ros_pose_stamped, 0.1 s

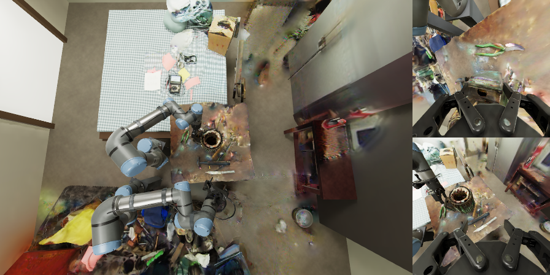R 595 156 423, 9 61 -78, 99 -14 0, 87. L 321 422 162, 3 -37 -93, -7 93 -37, 84. Camera 480 245 1391, -5 14 -99, 94 35 0
right_pose: {position: {x: 0.5953, y: 0.1558, z: 0.4235}, orientation: {x: -0.715, y: -0.618, z: -0.248, w: 0.215}}
right_gripper: {position: 0.0872}
left_pose: {position: {x: 0.3206, y: 0.4223, z: 0.1621}, orientation: {x: -0.039, y: 0.981, z: -0.189, w: 0.007}}
left_gripper: {position: 0.0844}

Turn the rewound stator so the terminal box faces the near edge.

right_pose: {position: {x: 0.5952, y: 0.1558, z: 0.4236}, orientation: {x: -0.714, y: -0.618, z: -0.249, w: 0.215}}
right_gripper: {position: 0.0876}
left_pose: {position: {x: 0.3200, y: 0.4161, z: 0.1613}, orientation: {x: -0.049, y: 0.980, z: -0.193, w: 0.005}}
left_gripper: {position: 0.0830}
